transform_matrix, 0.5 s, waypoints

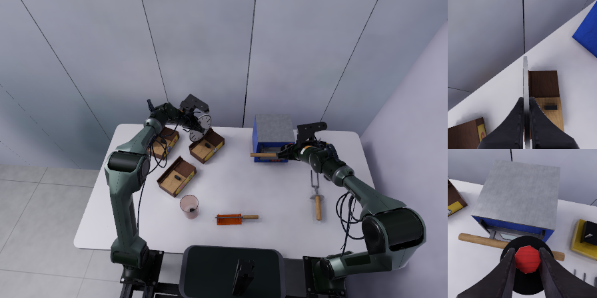R 393 -202 210, 67 18 -72, 26 -97 0, 25. L 526 166 173, 48 -38 -79, -61 -79 1, 5. Camera -146 17 981, 56 3 -83, 5 -100 0
right matrix: 0.696 0.260 0.669 0.393 0.188 -0.966 0.180 -0.202 0.693 0.000 -0.721 0.210; gripper: 0.025
left matrix: 0.626 -0.611 0.484 0.526 -0.479 -0.791 -0.380 0.166 0.615 0.006 -0.788 0.173; gripper: 0.005

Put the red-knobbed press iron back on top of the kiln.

right matrix: 0.680 0.266 0.683 0.526 0.185 -0.964 0.191 -0.162 0.709 -0.004 -0.705 0.223; gripper: 0.000
left matrix: 0.626 -0.612 0.484 0.526 -0.481 -0.791 -0.378 0.167 0.614 0.003 -0.789 0.172; gripper: 0.000
